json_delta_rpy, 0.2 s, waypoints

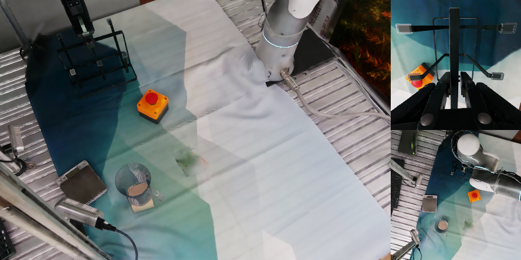R 573 -171 245, -3 0 -100, -6 -100 1, 13. Camera 642 560 998, -24 -40 -88, -88 47 3

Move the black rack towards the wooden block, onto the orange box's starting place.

{"arm": {"position": {"x": -2.5, "y": 53.0, "z": 34.1}, "rotation": {"roll": 0.0, "pitch": -1.6, "yaw": -4.0}, "grip": 0.00}}
